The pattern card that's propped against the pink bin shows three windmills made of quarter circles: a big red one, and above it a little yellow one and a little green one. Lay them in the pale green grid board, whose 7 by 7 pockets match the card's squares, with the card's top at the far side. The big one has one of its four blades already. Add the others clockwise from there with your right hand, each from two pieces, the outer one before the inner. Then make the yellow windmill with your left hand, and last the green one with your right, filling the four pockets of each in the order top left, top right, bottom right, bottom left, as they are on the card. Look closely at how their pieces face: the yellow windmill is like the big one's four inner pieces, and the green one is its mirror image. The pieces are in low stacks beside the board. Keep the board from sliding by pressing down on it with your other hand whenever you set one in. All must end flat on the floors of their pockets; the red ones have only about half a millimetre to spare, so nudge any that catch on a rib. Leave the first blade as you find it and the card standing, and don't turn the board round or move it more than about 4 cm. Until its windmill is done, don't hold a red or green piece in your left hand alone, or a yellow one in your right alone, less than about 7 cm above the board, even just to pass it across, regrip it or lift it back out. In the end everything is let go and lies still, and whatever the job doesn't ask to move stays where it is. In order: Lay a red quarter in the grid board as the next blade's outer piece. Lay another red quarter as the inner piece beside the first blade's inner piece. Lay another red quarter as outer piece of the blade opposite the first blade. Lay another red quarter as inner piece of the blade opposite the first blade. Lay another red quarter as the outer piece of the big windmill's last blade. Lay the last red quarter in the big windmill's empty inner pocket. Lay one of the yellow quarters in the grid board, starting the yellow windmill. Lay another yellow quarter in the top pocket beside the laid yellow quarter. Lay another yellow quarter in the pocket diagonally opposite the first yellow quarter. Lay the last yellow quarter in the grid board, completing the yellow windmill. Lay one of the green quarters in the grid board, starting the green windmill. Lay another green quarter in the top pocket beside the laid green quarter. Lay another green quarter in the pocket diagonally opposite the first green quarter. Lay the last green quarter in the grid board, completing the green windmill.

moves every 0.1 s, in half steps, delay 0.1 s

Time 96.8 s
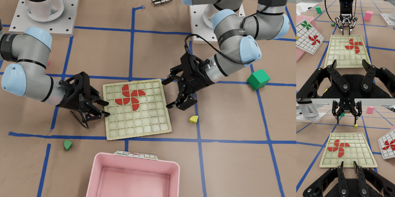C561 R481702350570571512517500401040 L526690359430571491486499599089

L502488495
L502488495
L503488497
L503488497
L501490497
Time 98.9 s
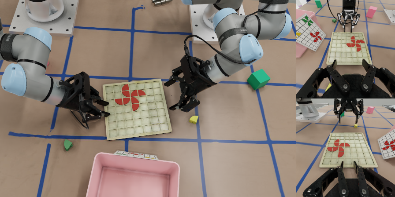C561 R481702350570571512517500401040 L531692356440579493482495598089

L604556453530472421500
L613540444526470416500
L613522440519468417500
L607506440513470422500
L592494445509474432500
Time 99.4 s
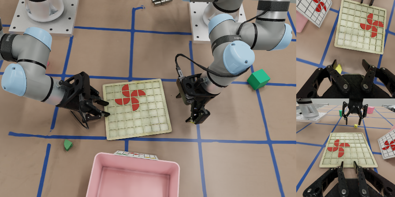C561 R481702350570571512517500401040 L547699348478598499465493593089

L569490458505480449500
L545492473502486466500
L524496485500492480500
L512498492500496491500
L505500498
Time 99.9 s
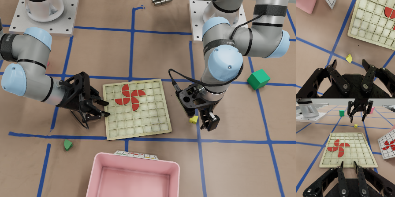C561 R481702350570571512517500401040 L555698343499600500456500590089

hold
hold
hold
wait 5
L498502501500502500460
L498504501500502500460
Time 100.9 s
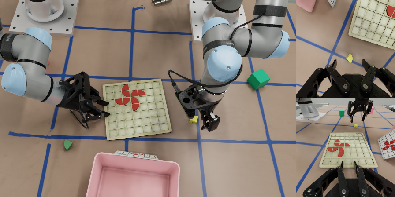C561 R481702350570571512517500401040 L556698343500600500456500590089

L499506503500502500460
L499508503500504500490
L499506503500502500466
L499508503500502500481
L499508503500502500490
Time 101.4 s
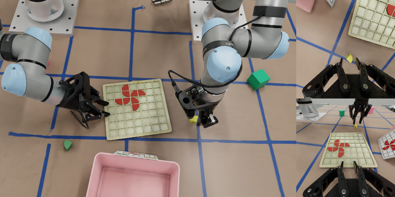C561 R481702350570571512516500401040 L556699343500600500457500590049

L499508503500502500490
L499508503
L499508503
L499508503
L499508503
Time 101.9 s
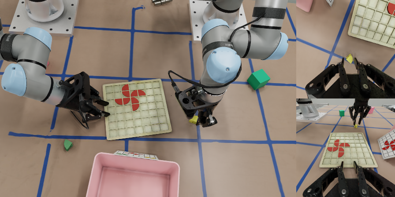C561 R481702350570571512516500401040 L556700343500600500458500591039

L498506501
L498504501
hold
hold
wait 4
L501500502500498500461
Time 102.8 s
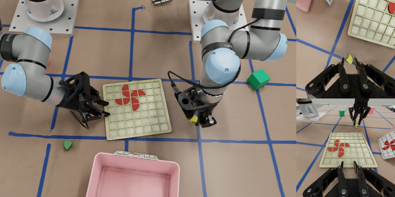C561 R481702350570571512516500401040 L555700343500600500458500591039

L501500502500498500461
L501500502500500500461
hold
L500500500500500500476
L502500499500500500477
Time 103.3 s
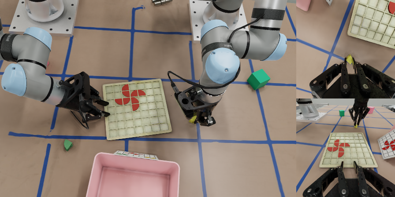C561 R481702350570571512516500401040 L555700344500600500458499591023

L502494499500500500477
L502488499
L500476500
L499464498
L501450497
L500440496
L501450497
L501464497
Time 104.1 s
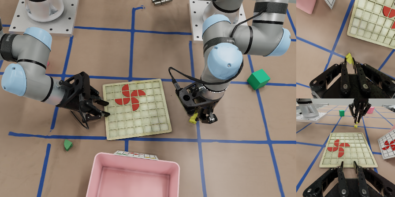C561 R481702350570571512516500401040 L555694344500600501458499591023

L501478497
L499488498
L499492498
L499496498
hold
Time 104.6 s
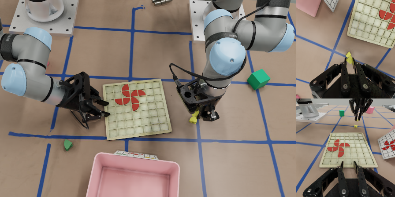C561 R481702350570571512516500401040 L556691344500600501458499591023

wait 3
L497502497500504500490
L489506494500516500490
L473510488500532500490
L457516482500554500490
L440522479500572500490
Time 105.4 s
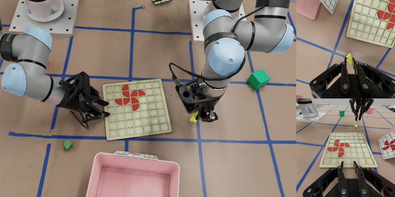C561 R481702350570571512516500401040 L554692342500600500465500594023

L425528475500588500490
L415532473500600500490
L407536474500608500490
L403538476500610500490
L405538479500606500490
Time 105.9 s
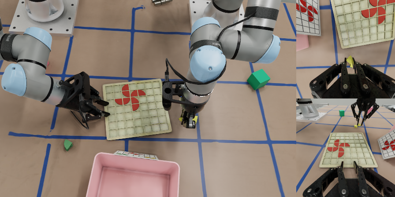C561 R481702350570571512516500401040 L542696338500600500514500599023

L413536482500596500490
L425532486500582500490
L443524491500562500490
L463516495500540500490
L477510497500524500490
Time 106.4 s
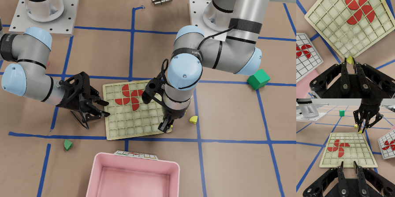C561 R481702350570571512516500401040 L530700336500600500554500584023

L488506499500512500490
L494504501
L498504501
hold
hold
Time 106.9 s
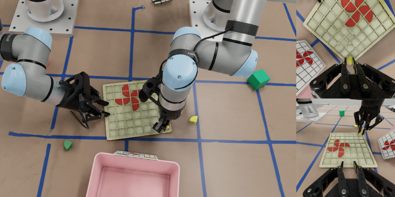C561 R481702350570571512516500401040 L529701336500600500558500581023

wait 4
L500504500500496500490
L500508500500494500490
L500506500500494500490
L500506500
hold
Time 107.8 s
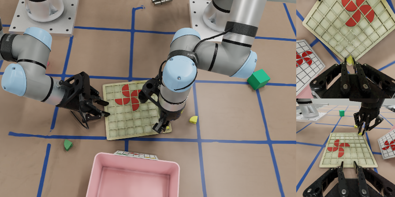C561 R481702350570571512516500401040 L529702336500600500557500582023

hold
L500500500500498500514
L500500500500500500509
L500500500500500500509
L500500500500500500509
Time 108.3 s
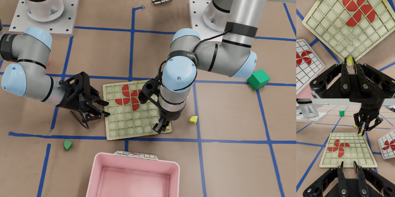C561 R481702350570571512516500401040 L529702336500600500556500583028

L494500492
L489500485
L489500485
L492498486
L494498492
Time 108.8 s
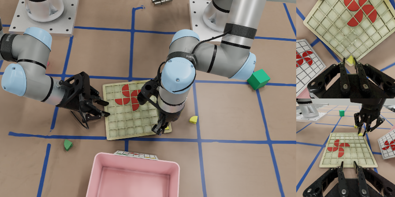C561 R481702350570571512516500401040 L528702335500600500556500583032

L498498495
hold
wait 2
L500494500500500500507
L500490500500500500507
L500478500500500500507
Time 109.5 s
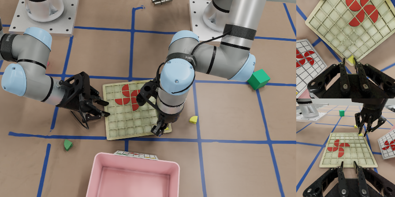C561 R481702350570571512516500401040 L528702334500600500556500583032

L500464500500500500507
L500448500
L500438500
L500448500
L500462500
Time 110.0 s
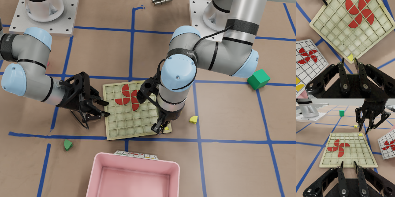C561 R481702350570571512516500401040 L528696334500600501556500583039

L500476500
L500486500
L500492500
hold
hold
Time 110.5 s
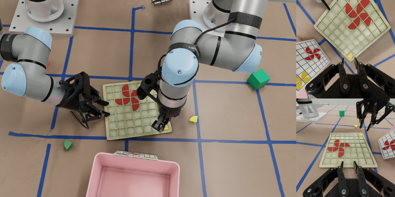C561 R481702350570571512516500401040 L528693334500600500556500583039

L500504500
L500506500
L500506500
L500506500
L501506502
L501504502
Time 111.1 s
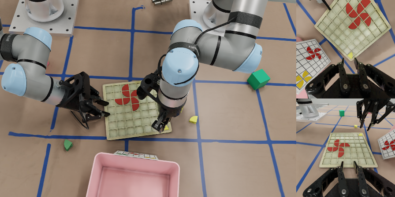C561 R481702350570571512516500401040 L528693334500600500556500583039

hold
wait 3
L504500500500496500500
L516502501500484500500
L533506505500468500500
L552508509500448500500
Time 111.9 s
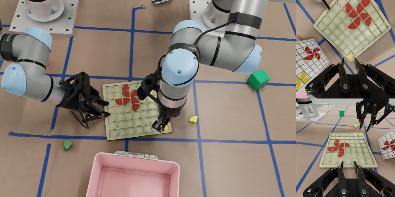C561 R481702350570571512516500401040 L529694335500600501554499584039

L570510514499430498500
L586512520499414498500
L595516525499402498500
L601518529498394501500
L600518531498392501500
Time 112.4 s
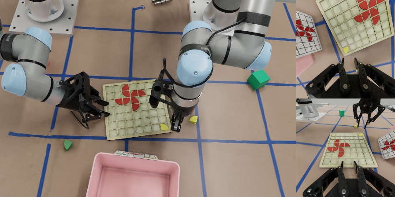C561 R481702350570571512516500401040 L540696338500600501515499599039

L595516534498396501500
L585514532498406501500
L570512528500420500500
L551508521499440498500
L534504513499462498500
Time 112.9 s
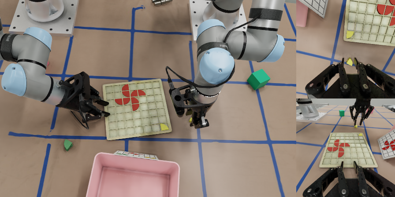C561 R481702350570571512516500401040 L553699343500600501466499594039

L520500506497478499500
L512498501498488501500
L506498499
L504496498
hold
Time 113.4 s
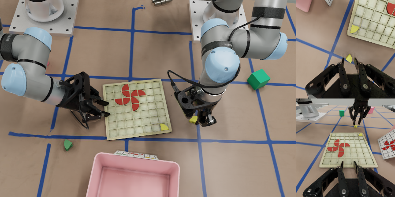C561 R481702350570571512516500401040 L555699344500600501458499591039

hold
hold
hold
hold
hold
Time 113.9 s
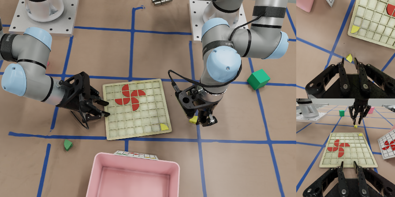C561 R481702350570571512516500401040 L556699343499600500457500590039

hold
L500506500500496500500
L501516502500486500500
L501520502500480500500
L499520503502482499500
L499516503502488499500
L501510502502494499500
L501508502
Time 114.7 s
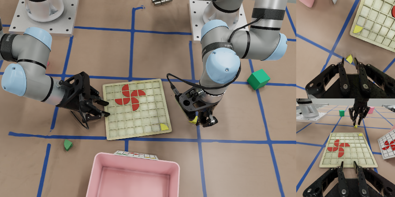C561 R481702350570571512516500401040 L556701343499600500450500587039

L500504500
L500504500
hold
hold
hold
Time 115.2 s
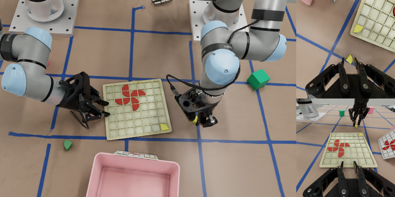C561 R481702350570571512516500401040 L556701344500600501450499587039

hold
hold
L500498500500500500461
L500498500500500500461
L500498500500500500461
L500500500
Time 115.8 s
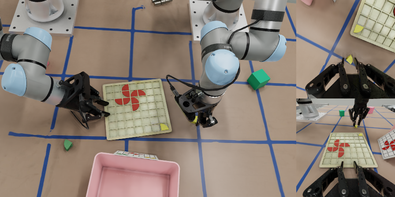C561 R481702350570571512516500401040 L556701343500600501450499587024

L499500503500500500476
L500500500500500500477
L500494500500500500477
L500490500
L500476500
L500466500
L500452500
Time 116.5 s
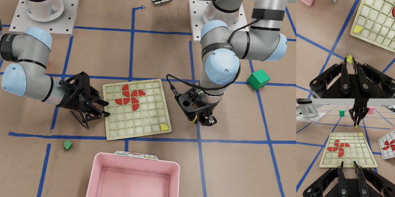C561 R481702350570571512516500401040 L556700344500600501450499587023

L500440500
L500452500
L500464500
L500480500
L500490500
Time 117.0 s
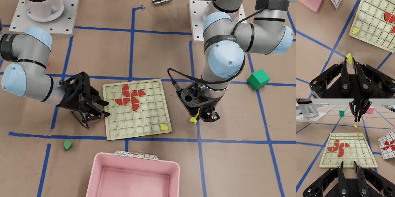C561 R481702350570571512516500401040 L556693344500600501450499587023

L500494500
hold
hold
hold
hold
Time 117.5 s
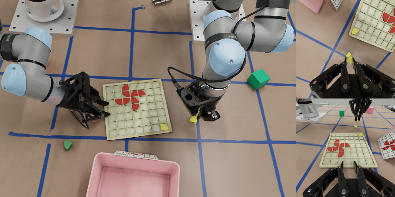C561 R481702350570571512516500401040 L556692344500600501450499587023

hold
L499502498
L497502499500504500490
L497502497500510500490
L492504497500520500490
L489504496500528500490
L486506493500538500490
L481506493500546500490
L479506492500554500490
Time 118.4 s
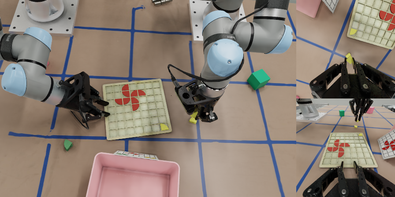C561 R481702350570571512516500401040 L554692343500600500462499593023

L476506491500560500490
L474508490500568500490
L471508489500574500490
L467510491500580500490
L465510490501586502490
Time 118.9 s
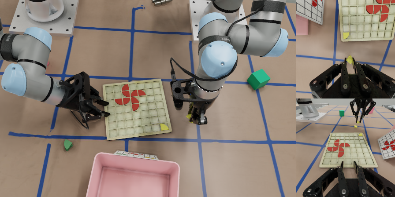C561 R481702350570571512516500401040 L550693341500600500496500600023

L463510491503590501490
L462510489503594501490
L460512490502596499490
L457512489500598500490
L456512489500600500490
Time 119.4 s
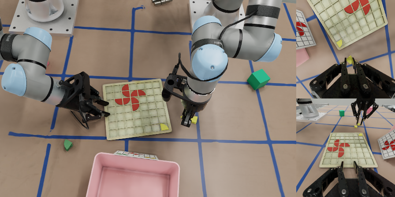C561 R481702350570571512516500401040 L544695340500600501543499590023

L456512489500602500490
L456514489500604500490
L454514490501604502490
L454514490501604502490
L452514491501602502490
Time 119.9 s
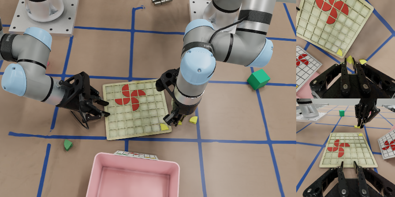C561 R481702350570571512516500401040 L538696338500600501583499555023

L455514492500600500490
L455514492500598500490
L455514494500596500490
L457514493500592500490
L458512495500588500490
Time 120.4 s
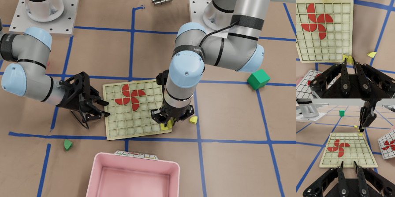C561 R481702350570571512516500401040 L531698337500600501600499507023

L461512496500584500490
L463512497500578500490
L466512498500572500490
L468510497501566502490
L471510498501558502490
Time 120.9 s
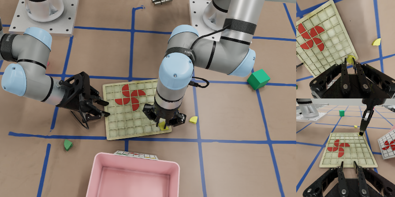C561 R481702350570571512516500401040 L525700336501600500594499465023

L473508499501550502490
L478508501500542500490
L483508501500534500490
L487506501500524500490
L494504501500514500490
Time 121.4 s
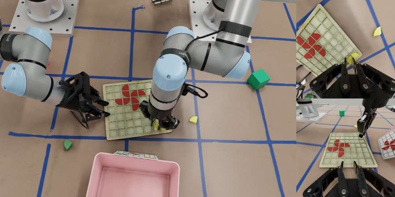C561 R481702350570571512516500401040 L522700336500600500583500444023

L496504500500508500490
hold
hold
hold
hold
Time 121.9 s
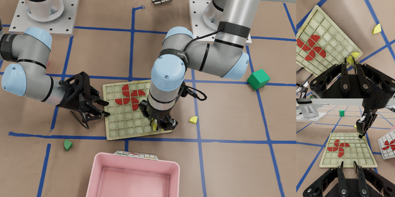C561 R481702350570571512516500401040 L521701336500600500581500441023

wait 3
L502504499
L500508500500496500490
L500508500
L500506500
L500504500
hold
L501502502500500500514
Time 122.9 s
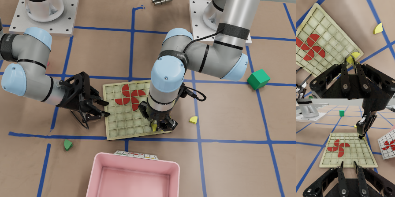C561 R481702350570571512516500401040 L521702336500600500582500443023

L501500502500500500509
L501500502500500500509
L501502502500500500509
L494502505
L487500510
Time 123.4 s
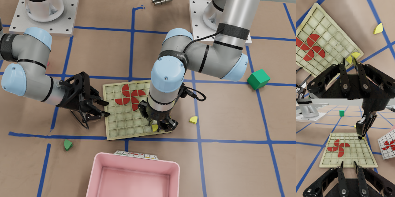C561 R481702350570571512516500401040 L521702336500600500582500443032

L487500510
L488500508
L494500505
L496498502
hold
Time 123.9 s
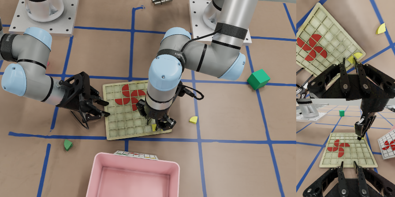C561 R481702350570571512516500401040 L520702337500600500582500443032

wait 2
L500494500500500500507
L500488500500500500507
L500476500500500500507
L499464498500500500507
L499450498
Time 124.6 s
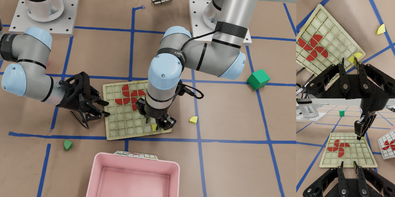C561 R481702350570571512516500401040 L519701337500600500582500443039

L501440497
L501450497
L501464497
L501478497
L501488497
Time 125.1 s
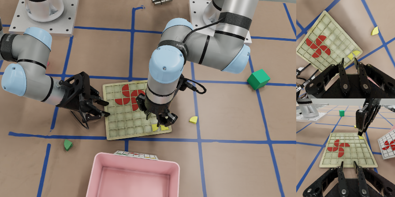C561 R481702350570571512516500401040 L519694337500600500582500443039

L501494497
hold
hold
L499504498
L500504500
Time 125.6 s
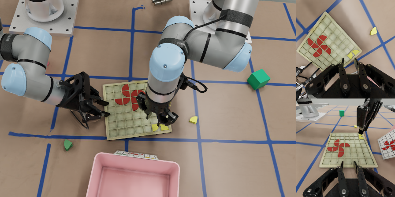C561 R481702350570571512516500401040 L519693337500600500582500443039

L500504500
L500504500
L500504500
L499504503
hold
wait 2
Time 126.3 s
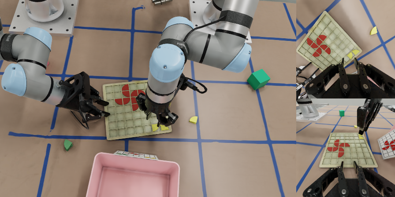C561 R481702350570571512516500401040 L519693337500600500582500443039

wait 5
L508500499500502500500
L532504499500510500500
L566512501500522500500
L605518503500534500500
L637522510500544500500
L656526519500552500500
L662528528500554500500
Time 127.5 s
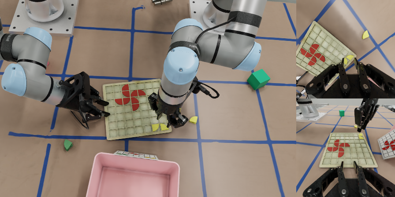C561 R481702350570571512516500401040 L533696338500600501572500431039

L654528533498554501500
L634524534498548501500
L601518529498538501500
L566512519498524501500
L540506510500514500500
